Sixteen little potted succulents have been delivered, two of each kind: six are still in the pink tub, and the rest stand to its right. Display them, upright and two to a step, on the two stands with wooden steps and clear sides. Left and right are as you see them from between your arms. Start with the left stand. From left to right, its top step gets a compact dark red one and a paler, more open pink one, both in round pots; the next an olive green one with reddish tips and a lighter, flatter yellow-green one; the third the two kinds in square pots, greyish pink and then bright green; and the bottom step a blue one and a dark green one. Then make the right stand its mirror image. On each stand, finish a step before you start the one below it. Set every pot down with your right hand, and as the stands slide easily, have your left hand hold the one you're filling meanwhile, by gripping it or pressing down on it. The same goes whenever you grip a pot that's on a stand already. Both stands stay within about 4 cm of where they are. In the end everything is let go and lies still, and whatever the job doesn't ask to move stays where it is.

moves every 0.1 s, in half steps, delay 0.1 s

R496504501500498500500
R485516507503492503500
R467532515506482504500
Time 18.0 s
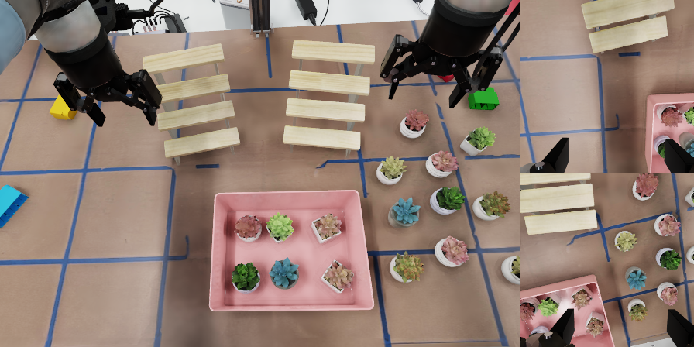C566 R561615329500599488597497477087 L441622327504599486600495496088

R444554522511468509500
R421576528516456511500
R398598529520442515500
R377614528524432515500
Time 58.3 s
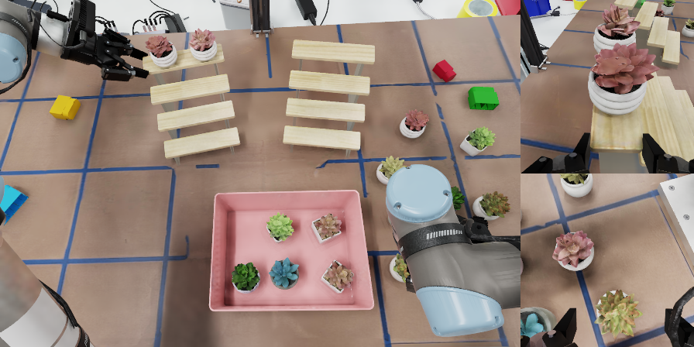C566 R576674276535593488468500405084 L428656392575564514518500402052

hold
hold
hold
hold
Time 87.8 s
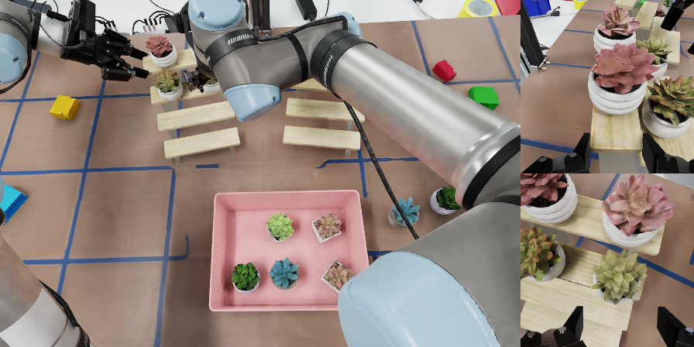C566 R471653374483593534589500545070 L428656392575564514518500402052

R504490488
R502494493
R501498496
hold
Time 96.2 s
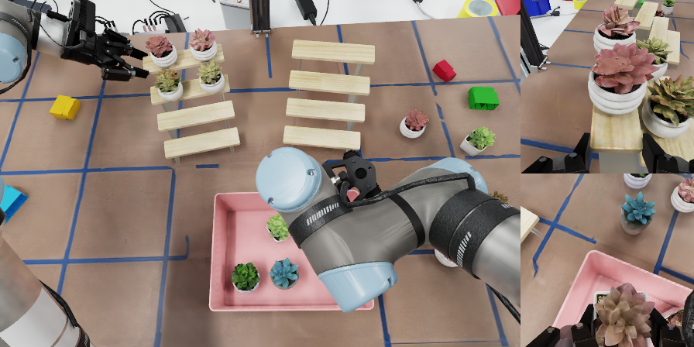C566 R534664299534593515539500408051 L428656392575564514518500402052

hold
hold
hold
hold
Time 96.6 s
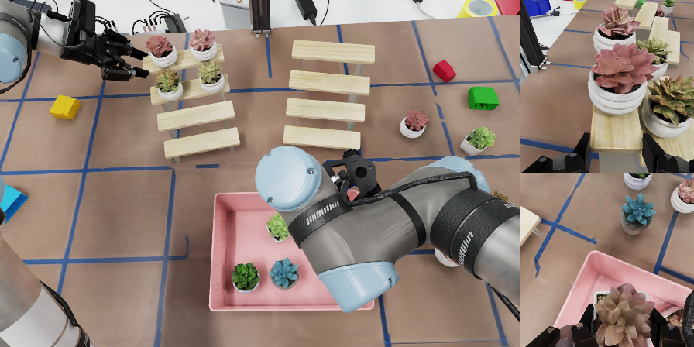C566 R534663299534593515540500408051 L428656392575564514518500402052

hold
R496502506498498501490
R480498521498492501490
R456492544496480501490
R427486572495468504490
R396482601494454506490
R365478626494440506490
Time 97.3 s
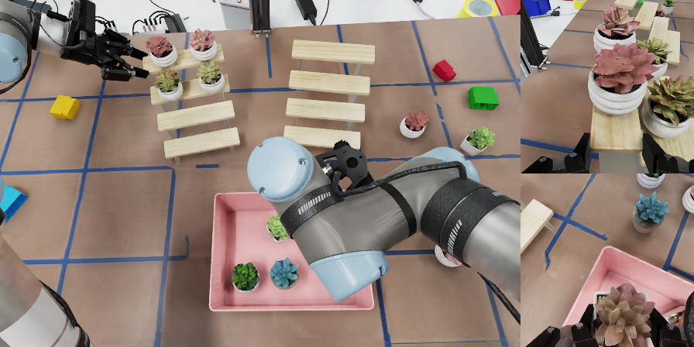C566 R529663304533593516546499411051 L428656392575564514518500402052

R337478646494428506490
R315480660496418506490
R294484667496410506490
R338490629497430505490
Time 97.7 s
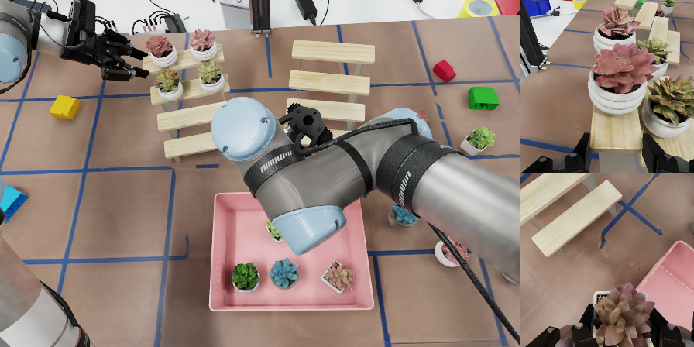C566 R511660320524594522569499427051 L428656392575564514518500402052

R327494628499426504490
R320500626501424502490
R301504631503416501490
R288510631504410501490
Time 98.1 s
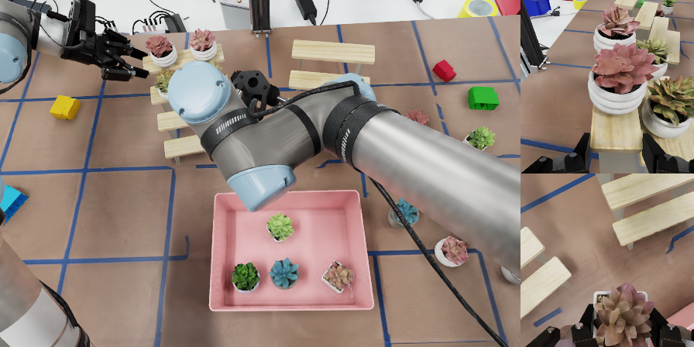C566 R490659337515595527588500453051 L428656392575564514518500402052

R286514623506408500490
R296518611508412499490
R314520595510420499490
R340520576510430499490
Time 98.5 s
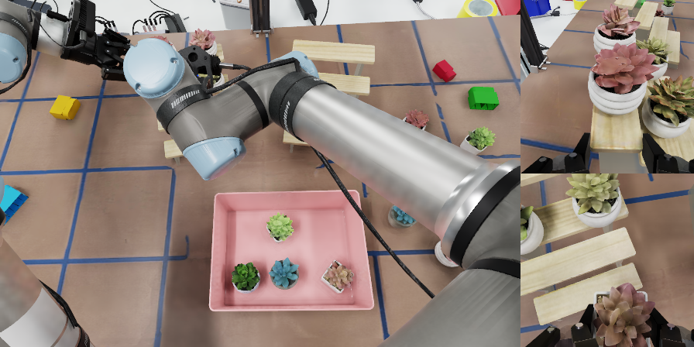C566 R464660352503594533599501488051 L428656392575564514518500402052

R369518558510444497490
R404516540508458498490
R439512526504474499490
R465508514502484499490
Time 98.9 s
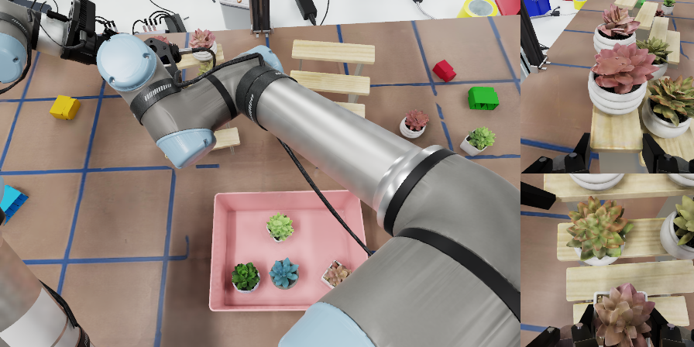C566 R448662360495593536599500513051 L428656392575564514518500402052

R482506508500492500490
R490504503
R496504501
hold
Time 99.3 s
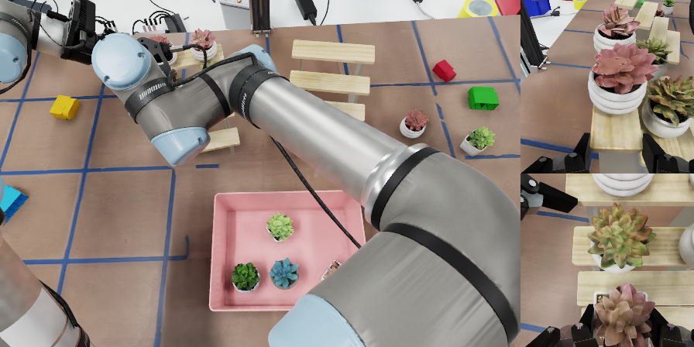C566 R445662361493593537598500518051 L428656392575564514518500402052

hold
hold
hold
hold
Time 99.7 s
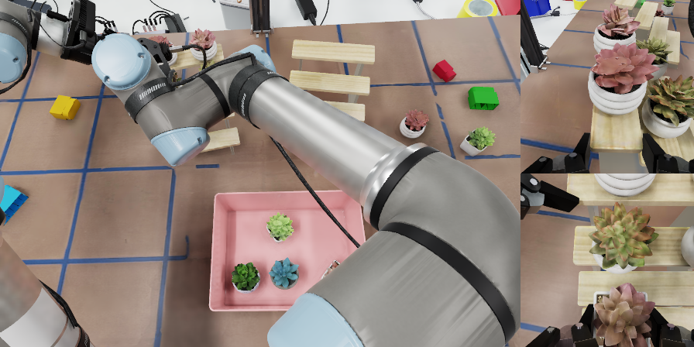C566 R444663361493593536598500519051 L428656392575564514518500402052

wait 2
R498508507
R494518515
R490528520
R487532525
R488536527
R488534527
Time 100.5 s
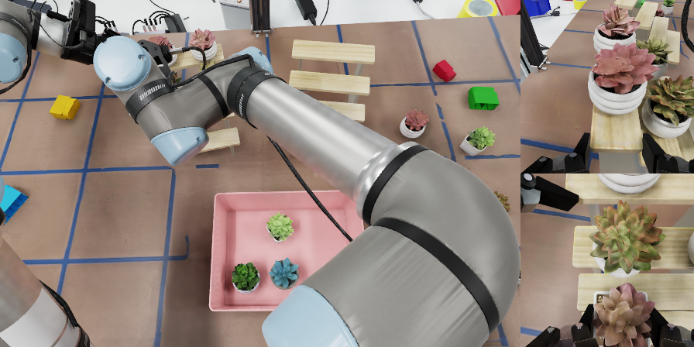C566 R443666363493593536598500518051 L428656392575564514518500402052

R491532524
R492530521
R495524516
R497518511
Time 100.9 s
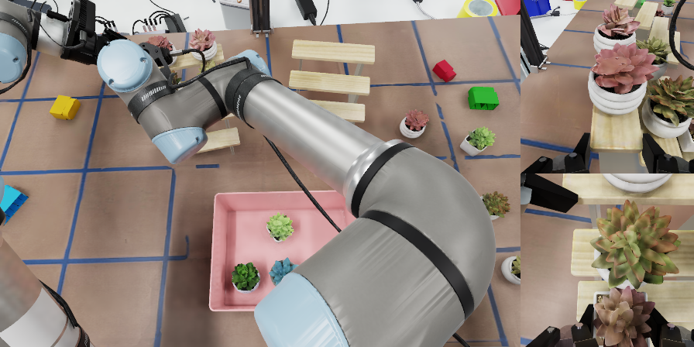C566 R442670365493593536598500518051 L428656392575564514518500402052

R499510509502500499523
R500506506502500499523
R499502504502500499523
R499500504500500500523
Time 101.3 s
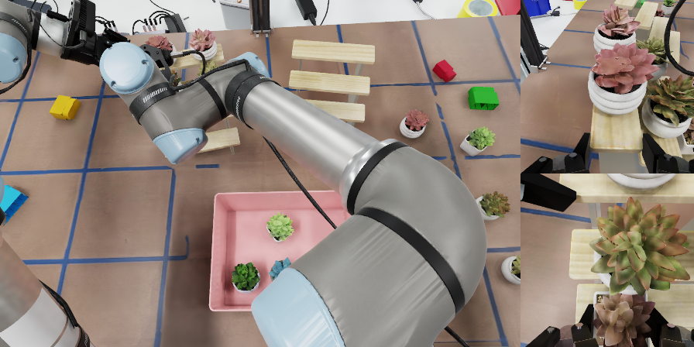C566 R442672366493593536598500518051 L428656392575564514518500402052

R499498503501500502522
R499498503501500502507
hold
hold
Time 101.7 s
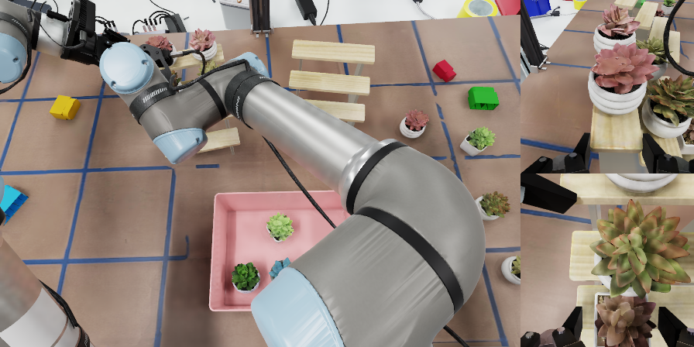C566 R442672366493593537598500519074 L428656392575564514518500402052

hold
hold
hold
hold
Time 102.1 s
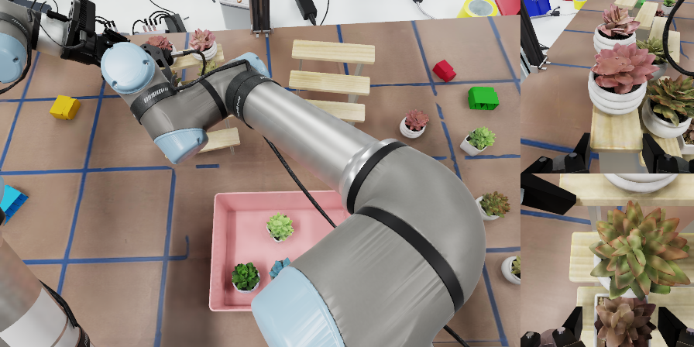C566 R442672367493593537598500518074 L428656392575564514518500402052

hold
R504480480
R507464462
R511440437
R514422415
R518410400499500498510
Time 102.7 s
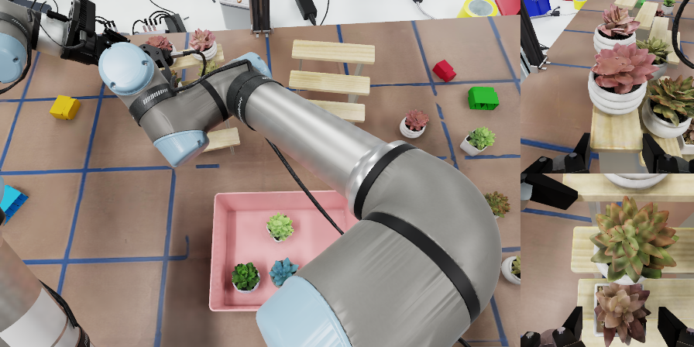C566 R443669364493593537598500518074 L428656392575564514518500402052

R519402393499500498510
R516424415499500498510
R510448440500500500510
R505472465500500500505
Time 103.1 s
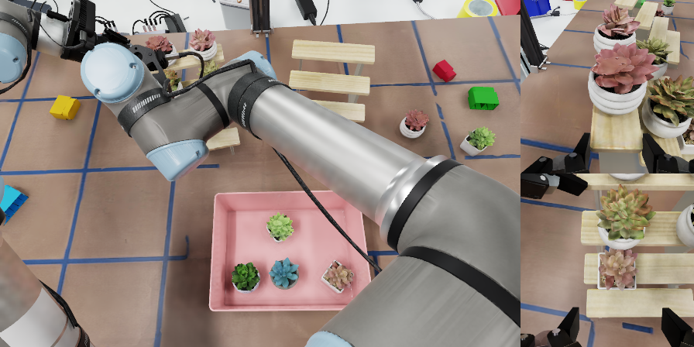C566 R445657352493593537598500518081 L428656392575564514518500402052

R503486482
R501494491
R501498496
hold
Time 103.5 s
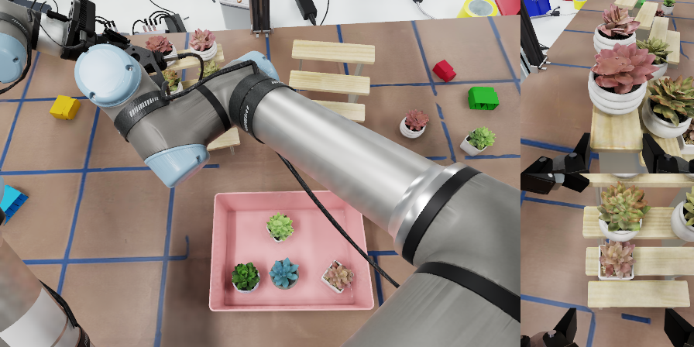C566 R445655349493593537598500518084 L428656392575564514518500402052

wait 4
R504502499
R515506493
R531512486
R553518474503500501500
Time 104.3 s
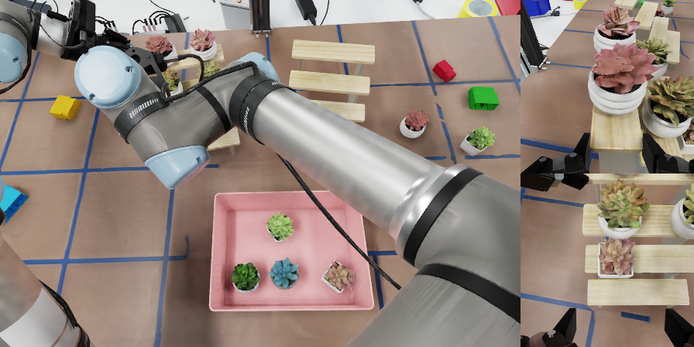C566 R446655348493593536598500518084 L428656392575564514518500402052

R576524462505500503500
R599532449507500502500
R621538433507500502500
R639544417507500502500
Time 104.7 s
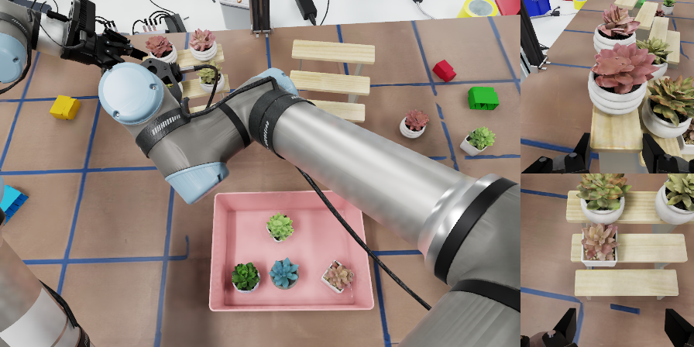C566 R454658344493592538598500518084 L428656392575564514518500402052

R653550401507500502500
R662552386509500501500
R667554374509500501500
R668554365509502501500
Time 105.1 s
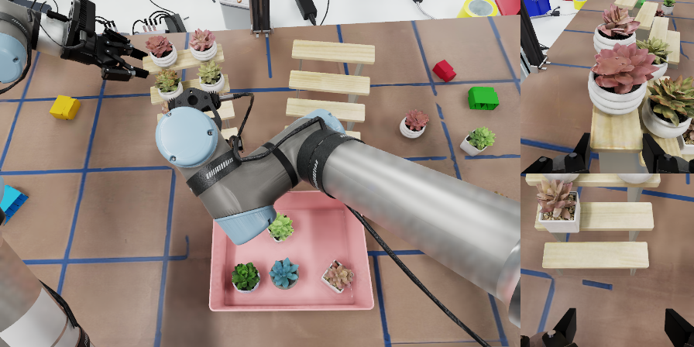C566 R471664332492591541598500519084 L428656392575564514518500402052

R665552362509502501500
R655550363507502502500
R642546369507500502500
R623540382507500502500
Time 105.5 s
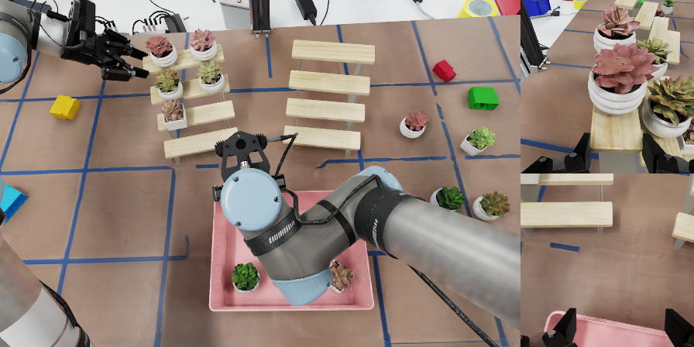C566 R491670316492590544598500518084 L428656392575564514518500402052

R602532399
R574522425
R548514453
R527508472
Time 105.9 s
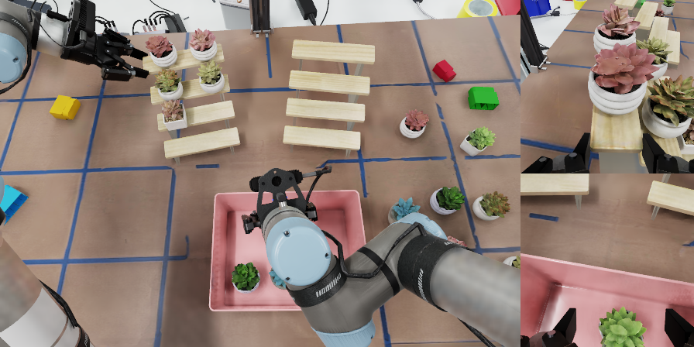C566 R504674304492589546598500518084 L428656392575564514518500402052

R515504487
R506502494
hold
hold
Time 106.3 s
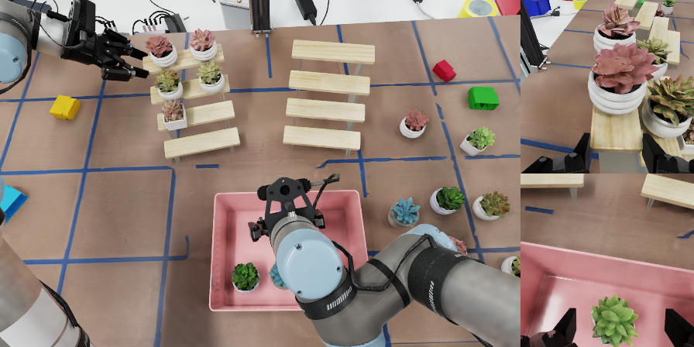C566 R506675301491588546598500518084 L428656392575564514518500402052

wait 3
R498510501
R497522499
R497534497
R496544495
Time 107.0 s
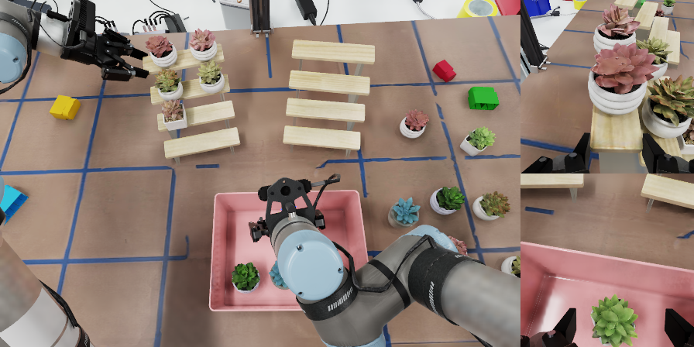C566 R506676301491588546598500518084 L428656392575564514518500402052

R496550493499498498500
R496540495
R496540495
R499542496
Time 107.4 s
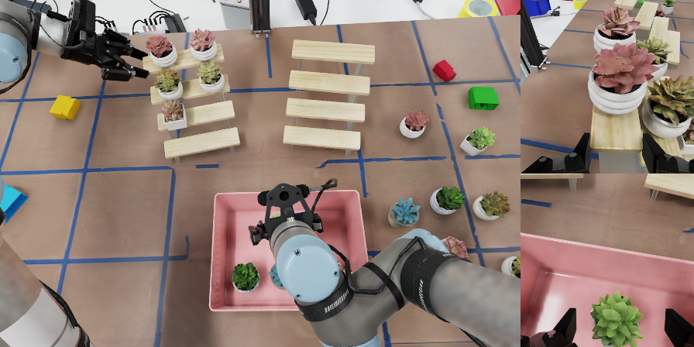C566 R506681301491588546598500518084 L428656392575564514518500402052

R499546498
R499550498
R499552498
R499552498
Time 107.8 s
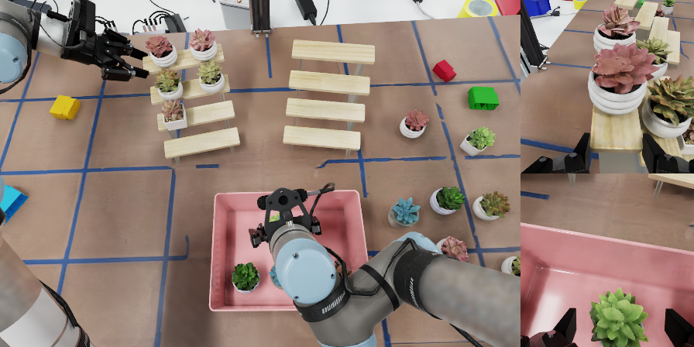C566 R506686300491588546598500519084 L428656392575564514518500402052

R499548498
R499540498
R499534498
R499524498500500500460
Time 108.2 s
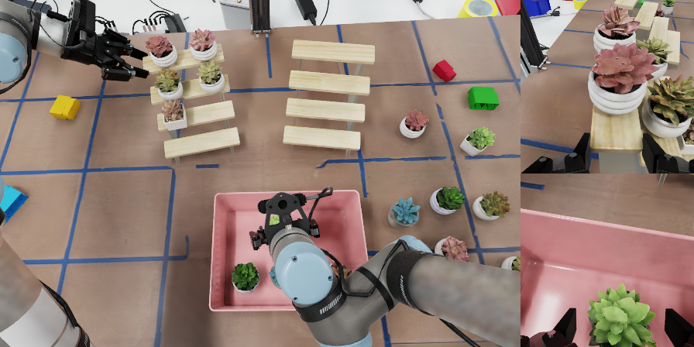C566 R506691300491588546598500519084 L428656392575564514518500402052

R499516498500500500460
R499510498500500500460
R499506498
R499504498500500500460
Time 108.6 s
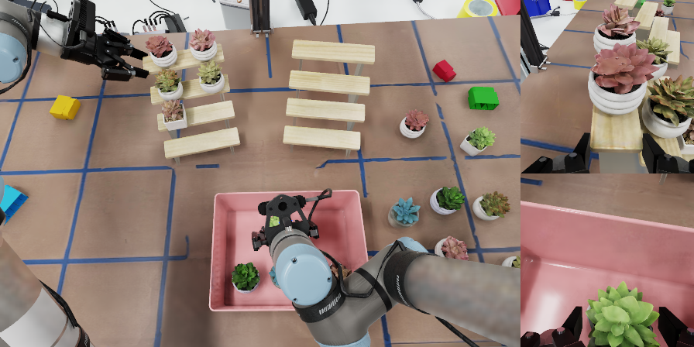C566 R506693300491588546598500519066 L428656392575564514518500402052

R499504498500500500460
R501504497498500501460
R501504497498500501460
R501504497
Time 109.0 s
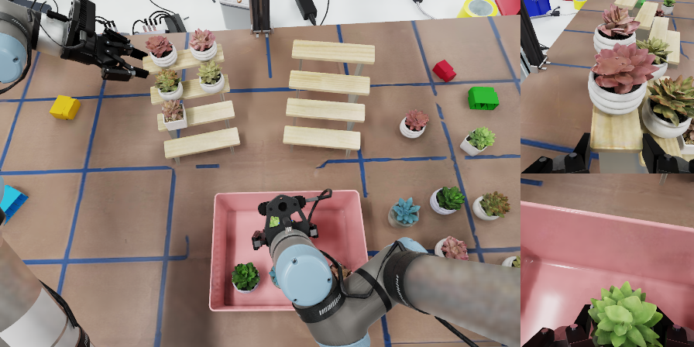C566 R506693301491588547598500519058 L428656392575564514518500402052

R501504497
R501504497
R501504497
R501478497
R501454497
R501412497
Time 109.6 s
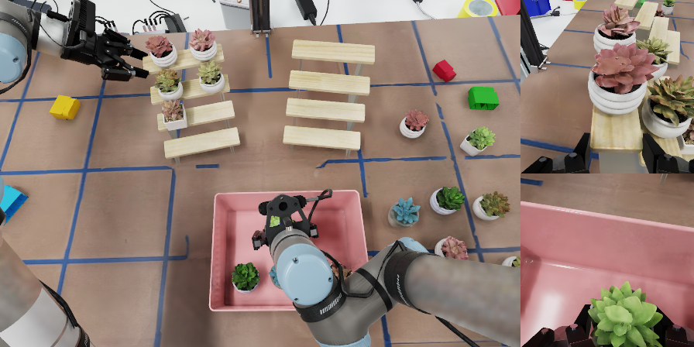C566 R506693300491588546598501519058 L428656392575564514518500402052

R499376503
R491356518
R483346531
R467352555
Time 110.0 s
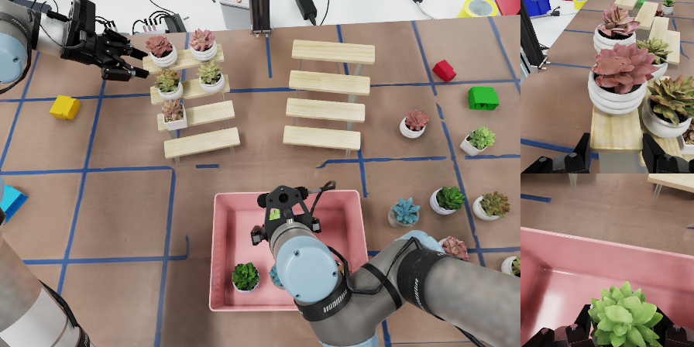C566 R506681301491588546598500519058 L428656392575564514518500402052

R456362578
R463398567
R474432549
R485460530
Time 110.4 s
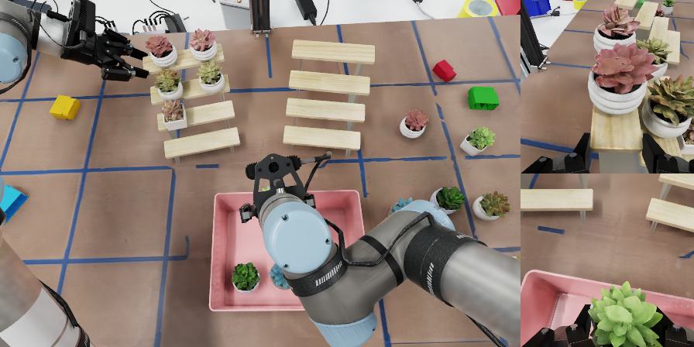C566 R502666307491588546598501519058 L428656392575564514518500402052

R492478515
R496488508
R497492505
R499494503
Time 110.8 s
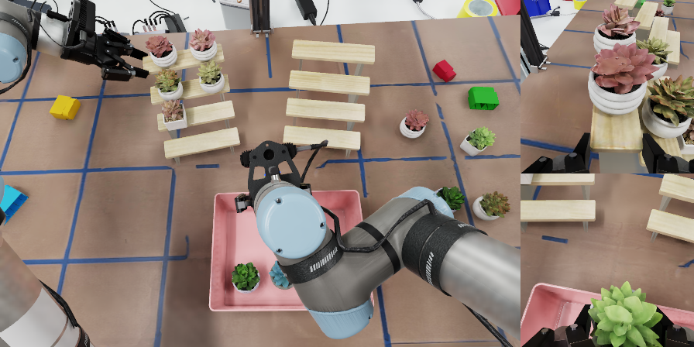C566 R500662311491588546598500519058 L428656392575564514518500402052

hold
hold
hold
hold
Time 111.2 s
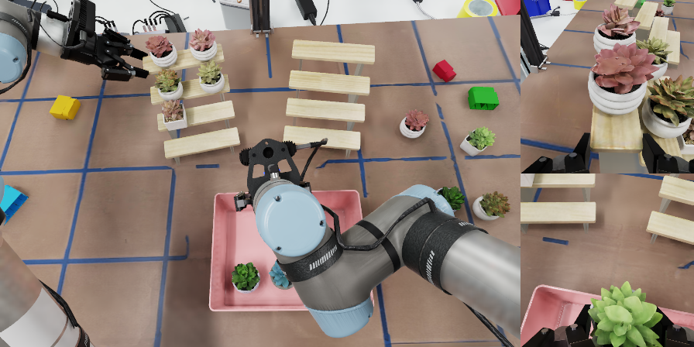C566 R500661311491588546598501519058 L428656392575564514518500402052

hold
R493500511
R471496547499496498490
R439490598499492498490
R406490655499488498490
R379492702500486500490
R362498735500484500490
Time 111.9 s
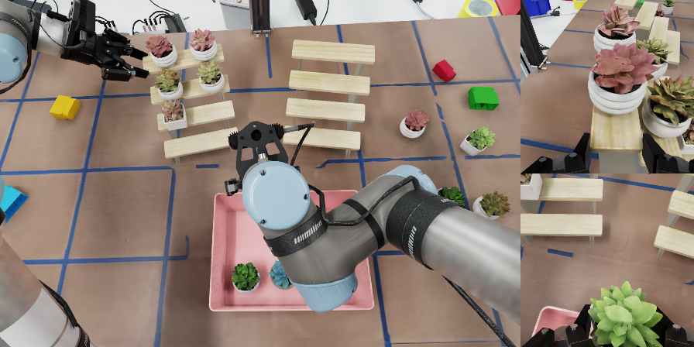C566 R494660321490588546598500521058 L428656392575564514518500402052

R392504689500486500490
R394512690500486500490
R402520682500486500490
R411526670500488500490
